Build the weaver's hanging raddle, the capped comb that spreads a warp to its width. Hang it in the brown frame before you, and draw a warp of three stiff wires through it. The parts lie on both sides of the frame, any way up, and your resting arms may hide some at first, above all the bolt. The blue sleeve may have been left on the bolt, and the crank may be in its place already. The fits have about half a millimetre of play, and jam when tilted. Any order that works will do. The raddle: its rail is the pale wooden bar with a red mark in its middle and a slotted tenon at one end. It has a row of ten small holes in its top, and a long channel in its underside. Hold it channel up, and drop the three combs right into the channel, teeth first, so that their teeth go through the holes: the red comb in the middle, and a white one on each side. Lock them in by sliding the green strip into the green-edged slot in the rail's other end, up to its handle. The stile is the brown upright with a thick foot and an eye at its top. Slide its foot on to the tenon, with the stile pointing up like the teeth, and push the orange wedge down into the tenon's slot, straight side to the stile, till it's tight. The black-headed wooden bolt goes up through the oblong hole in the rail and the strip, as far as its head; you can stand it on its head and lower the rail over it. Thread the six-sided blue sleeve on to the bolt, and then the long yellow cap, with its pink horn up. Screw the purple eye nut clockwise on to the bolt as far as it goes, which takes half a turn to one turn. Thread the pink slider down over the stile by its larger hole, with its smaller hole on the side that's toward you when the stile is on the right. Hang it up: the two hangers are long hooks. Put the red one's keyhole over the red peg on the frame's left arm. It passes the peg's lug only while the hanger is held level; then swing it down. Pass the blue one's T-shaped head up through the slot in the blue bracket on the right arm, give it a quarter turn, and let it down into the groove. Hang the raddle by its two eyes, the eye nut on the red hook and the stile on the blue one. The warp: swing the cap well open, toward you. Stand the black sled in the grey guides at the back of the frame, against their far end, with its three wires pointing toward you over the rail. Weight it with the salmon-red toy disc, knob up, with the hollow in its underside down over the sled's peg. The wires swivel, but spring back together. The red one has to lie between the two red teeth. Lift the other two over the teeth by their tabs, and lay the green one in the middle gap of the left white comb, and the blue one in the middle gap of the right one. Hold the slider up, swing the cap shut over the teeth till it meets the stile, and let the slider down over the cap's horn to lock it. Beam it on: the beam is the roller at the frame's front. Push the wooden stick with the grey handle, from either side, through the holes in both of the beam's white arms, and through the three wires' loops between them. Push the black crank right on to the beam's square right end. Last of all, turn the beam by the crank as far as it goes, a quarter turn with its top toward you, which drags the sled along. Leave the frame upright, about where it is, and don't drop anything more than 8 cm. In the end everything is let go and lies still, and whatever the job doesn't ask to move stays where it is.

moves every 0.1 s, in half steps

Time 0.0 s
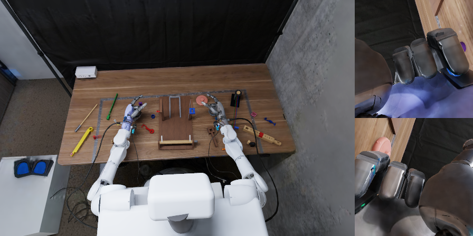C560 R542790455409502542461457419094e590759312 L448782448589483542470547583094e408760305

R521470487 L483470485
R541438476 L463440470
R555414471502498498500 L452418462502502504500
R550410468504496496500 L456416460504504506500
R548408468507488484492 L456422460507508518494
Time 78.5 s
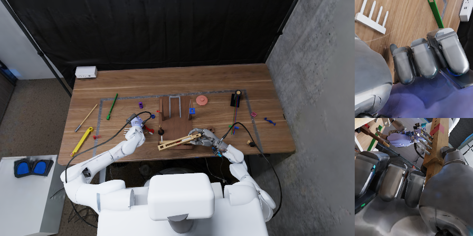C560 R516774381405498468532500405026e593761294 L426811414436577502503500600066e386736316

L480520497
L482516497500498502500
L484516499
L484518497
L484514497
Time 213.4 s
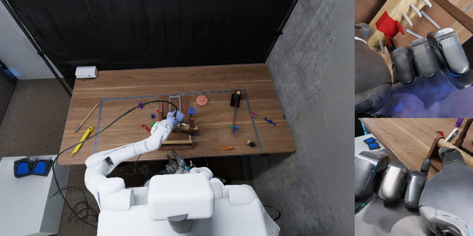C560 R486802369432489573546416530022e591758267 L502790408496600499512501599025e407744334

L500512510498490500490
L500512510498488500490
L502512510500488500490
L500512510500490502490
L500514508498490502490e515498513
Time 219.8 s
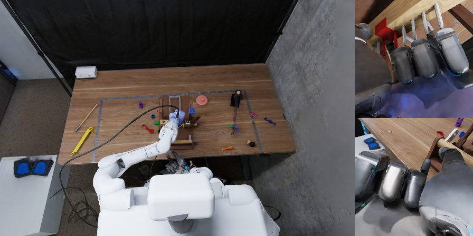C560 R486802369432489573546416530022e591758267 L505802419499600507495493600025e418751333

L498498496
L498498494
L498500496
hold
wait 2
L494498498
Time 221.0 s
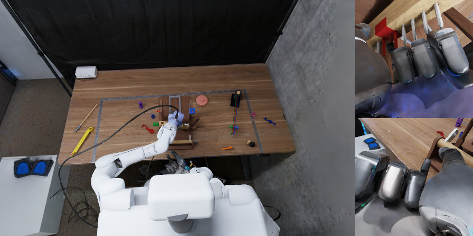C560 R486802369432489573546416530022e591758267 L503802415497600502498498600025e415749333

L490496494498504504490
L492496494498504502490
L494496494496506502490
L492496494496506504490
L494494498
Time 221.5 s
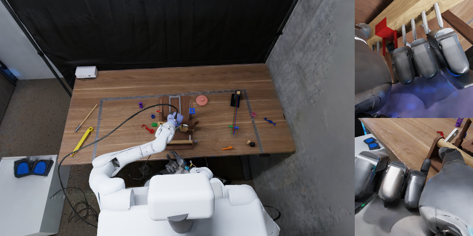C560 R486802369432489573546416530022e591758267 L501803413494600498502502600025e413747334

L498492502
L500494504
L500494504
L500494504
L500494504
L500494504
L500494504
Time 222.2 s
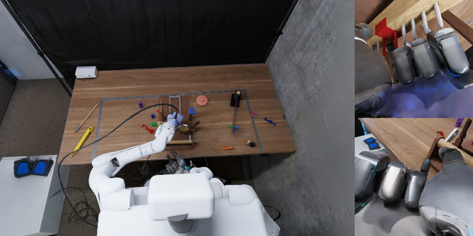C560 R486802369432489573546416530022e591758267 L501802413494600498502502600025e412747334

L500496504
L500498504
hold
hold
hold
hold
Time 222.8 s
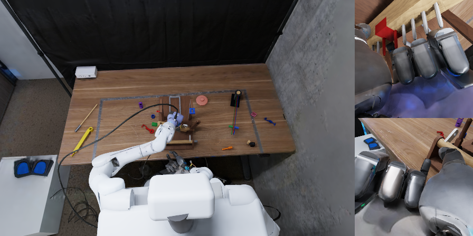C560 R486802369432489573546416530022e591758267 L501802413494600499503502600025e412747334

hold
hold
hold
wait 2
L500502498500500504490
L498504498498500508490
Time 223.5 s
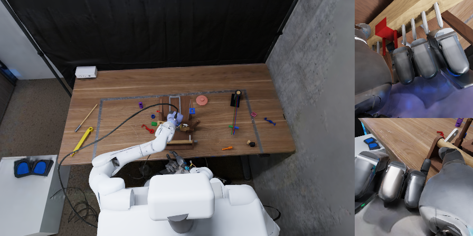C560 R486802369432489573546416530022e591758267 L500802413493600499502501600025e413747334

L502506496498500510490
L500506496497500512490
L498508494497500514490
L498510494497500514490
L498512494497500514490
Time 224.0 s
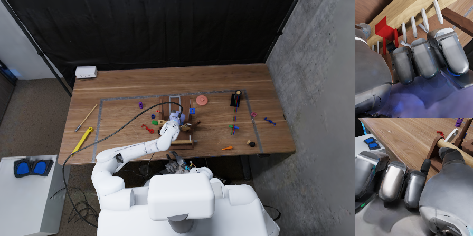C560 R486802369432489573546416530022e591758267 L501801414482598499502502600025e417745339

L498512494497500514490
L496512492497500514490
L496510492497500514490e517478527
L498510492497500514490e517476531
L498510494497502516490
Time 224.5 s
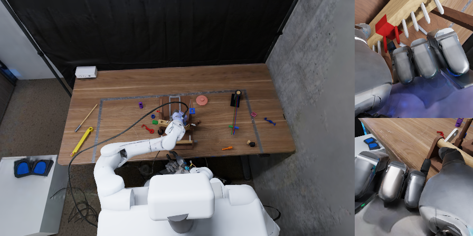C560 R486802369432489573546416530022e591758267 L501801414473596498502502600025e422741345

L496512494497502516490
L496512492497500516490
L496512492498500510490
L496512492e504490508
L494510492e498492506
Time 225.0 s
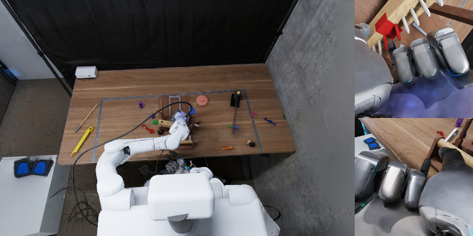C560 R486802369432489573546416530022e591758267 L502801414465594498502503600025e425739348

L494510494
L494510494
L496510494
L496510494
L496510492
L496508492
L496510492
L496510492
L496508494
L496508494
L496510496498506502490
L496508500498512502490
L496508502498512502490
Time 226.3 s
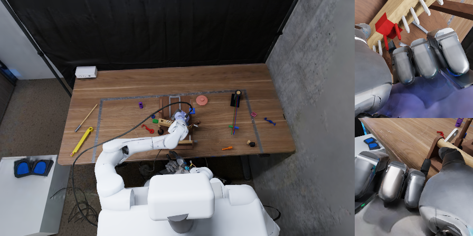C560 R486802369432489573546416530022e591758267 L502801415465594500508503600025e424738348

L496508502498512502490
L500510498498506502490e492482510
L502512494e501482512
L504512494
L506512492
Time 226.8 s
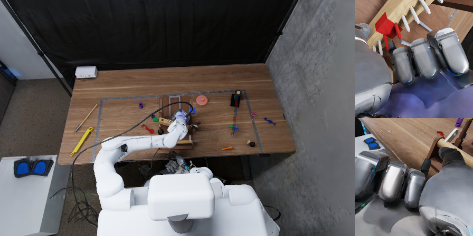C560 R486802369432489573546416530022e591758267 L503802415464593501511503599025e423735350

L502510494
L500510494
L498508494
L498508494
L498508494
L498508494
L498508494
L498508494
L498506494
L498506494
L498504496
L498504496
L498504496
L498504496
L498504496
L498504496
L498504496
L500504496
L500504498
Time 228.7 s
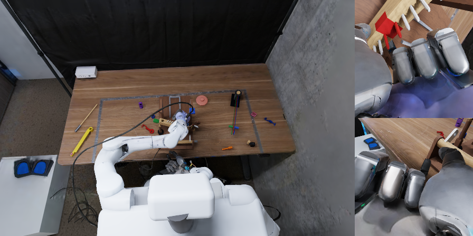C560 R486802369432489573546416530022e591758267 L503803415464593501511503599025e424735350

hold
hold
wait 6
L502500502500506498490
L504500504500510498490
L498498508500506496490
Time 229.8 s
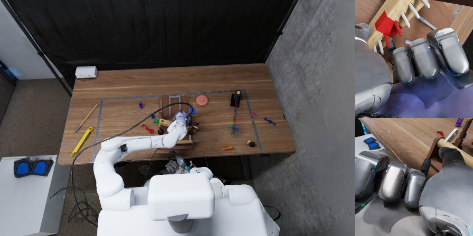C560 R486802369432489573546416530022e591758267 L503804415465594502515504599025e422735349

L500500506500500492490
L496506506499498484490
L490510506499500476490e455508476
L488492507499500480490e453500480
L492474504501500484490
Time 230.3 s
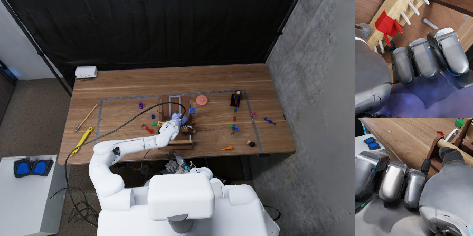C560 R486802369432489573546416530022e591758267 L502807414478597499517505598025e414737345

L500456506503500486490
L502444510503500488490
L503438512503502488490
L501438514502502490490
L499438516504498492490
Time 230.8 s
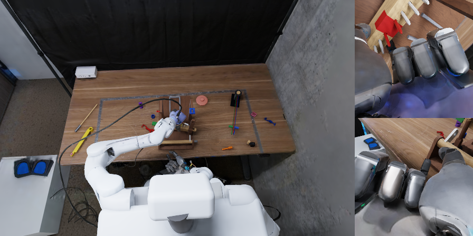C560 R486802369432489573546416530022e591758267 L502799412486599496519506598025e408735343

L501440514504498492490
L500444510504496492490
L498446508504494492490
L500456502504492490490
L498468500505492488490
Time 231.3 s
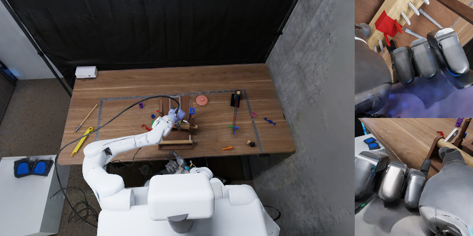C560 R486802369432489573546416530022e591758267 L502790410492600496516505599025e406733343

L496476498504494490490
L496478502502494492490
L496474502503498486490
L494470500503500480490
L494476506505500488490
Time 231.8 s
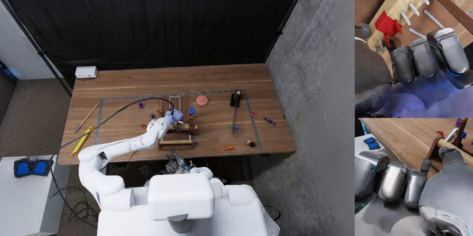C560 R486802369432489573546416530022e591758267 L502788407503600495515505599025e401734338

L498482510504500496490
L497484512
L497484512
L497484514
L497484514
L497486514
L497486514
L497486514
L497484514
L497484514
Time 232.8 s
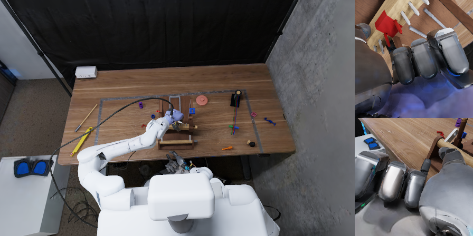C560 R486802369432489573546416530022e591758267 L502787407503600495516505599025e400735337

L497488512
L498488510
L498488510
L498488510
L498488510
L498488510
L498492508
L498496506
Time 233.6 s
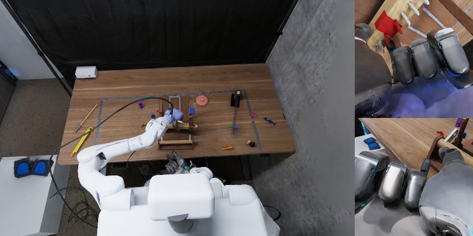C560 R486802369432489573546416530022e591758267 L502786408504600496515504599025e400734337

L498498504
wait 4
L500502506500500502490
L500506510502502506490
L501508512502504508490
L504510508500506508490
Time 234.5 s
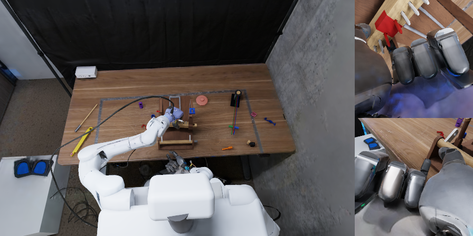C560 R486802369432489573546416530022e591758267 L501786411500600497517503599025e401733339

L502510510500506508490
L502512510500506510490
L504504506501504512490
L504494502501502512490
L504488490500498504490
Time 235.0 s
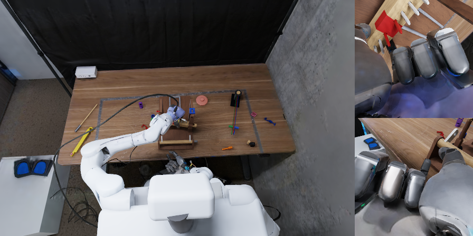C560 R486802369432489573546416530022e591758267 L501786413492600498519503598025e404732343

L503488484500494498490
L503494480498496494490
L501502478496496494490
L499500482498496494490
L502498490
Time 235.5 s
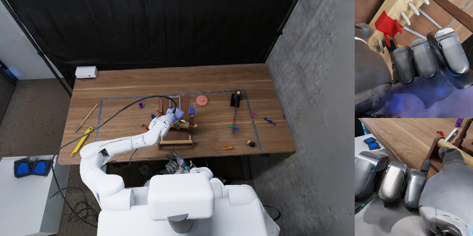C560 R486802369432489573546416530022e591758267 L501785409496600497515504599025e403732341

L502500496
hold
hold
L502506498
L502512498
L502516498
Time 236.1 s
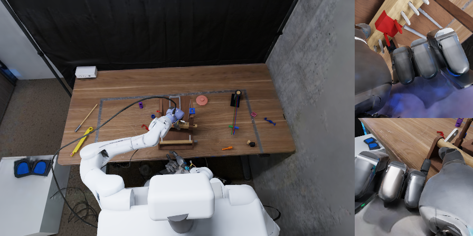C560 R486802369432489573546416530022e591758267 L501786409497600498515503599025e403733341

L500518498
L502520496498498500490
L502520496
L502514496
L502508496
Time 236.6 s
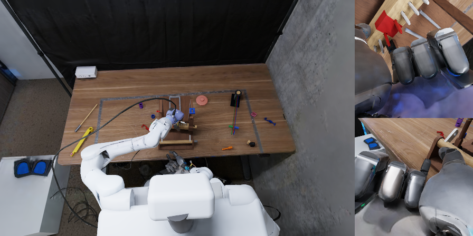C560 R486802369432489573546416530022e591758267 L501789409497600497514504599025e403734340

L502504496
L502502498
L502504498
L502504496
L502504496
L502504496
L502504496
L502504498
L500502498
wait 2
L500504498
L500508498
L500510498
L498510500
L498508500
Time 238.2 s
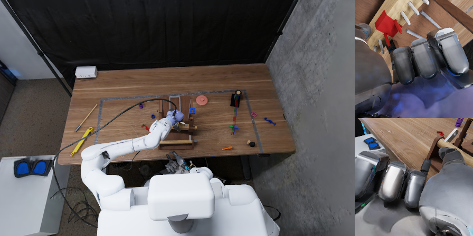C560 R486802369432489573546416530022e591758267 L502790408497600497514504599025e403735340

L498510500
L498510500
L498510500
L498508498
L498508498
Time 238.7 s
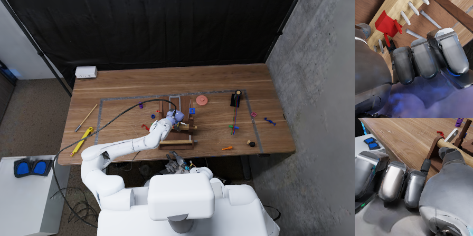C560 R486802369432489573546416530022e591758267 L502791409497600497514503599025e403735339

L498508498
L498508498
L498506496
L498506496
L500506496
L500506496
L500504496
L498504498
L498504498
L498504498
L498504498
L498504498
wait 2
L498492498
L498480498
L500470500500502498490
L502462506
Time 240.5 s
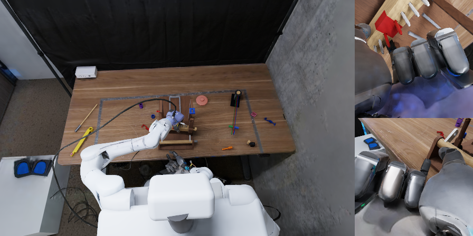C560 R486802369432489573546416530022e591758267 L501790407497600495515506599025e403734339

L503460512504506496490
L507462512502512496490
L511484521502520498490
L515504531504526498490
L509530530504516500490
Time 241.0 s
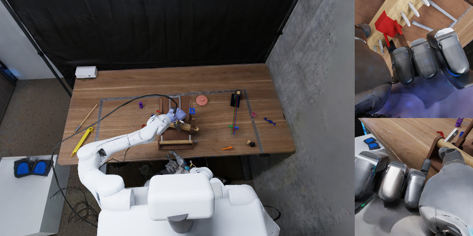C560 R486802369432489573546416530022e591758267 L504788409498600495529505595025e401731340

L505542528
L522544509502502500490
L531548487498506500490
L539540474498510500490
L541530472498510500490
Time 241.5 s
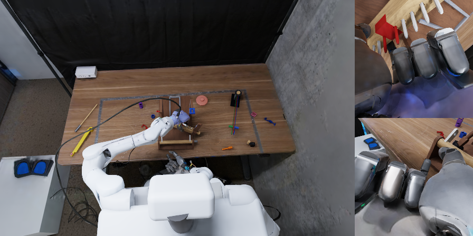C560 R486802369432489573546416530022e591758267 L510799410498600497535504594025e405735341

L541526486500516500490
L534526504500520500490
L513516511500512500490
L503510520500508500490
L505510522500512500490
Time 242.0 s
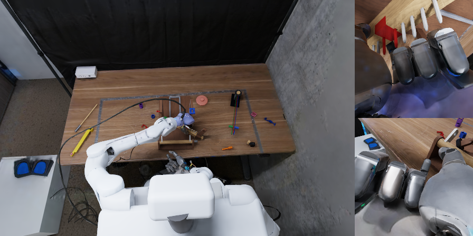C560 R486802369432489573546416530022e591758267 L516804409497600496547505588025e409735343

L505508526502512500490
L503500518502506500490
L497496512
L493494512
L491494512
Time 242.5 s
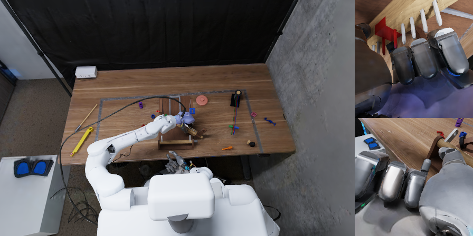C560 R486802369432489573546416530022e591758267 L515806412497600496551505586025e409734345

L489494513
L491492512
L491490512
L491490514
L495490512
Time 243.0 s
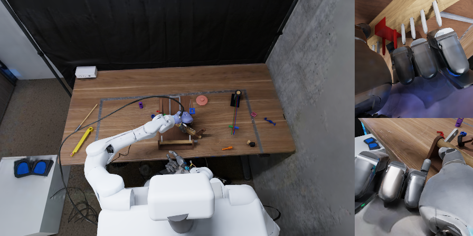C560 R486802369432489573546416530022e591758267 L513806412497600496551505586025e408734344

L498490510
L498490510
L498490510
L500490510
L500490510
L500492508
L500492506
L502492506
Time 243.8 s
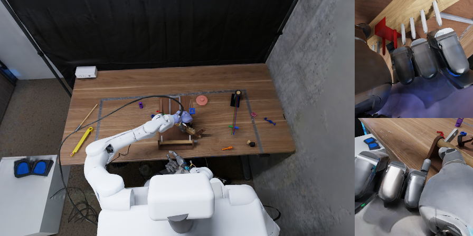C560 R486802369432489573546416530022e591758267 L513806413497600496550505586025e408733344

L502494504
L502494504
L502494504
L502494504
L502494504
L502494504
L502494502
L502496502
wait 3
L500498502
L498498502
L496496504
L496496504
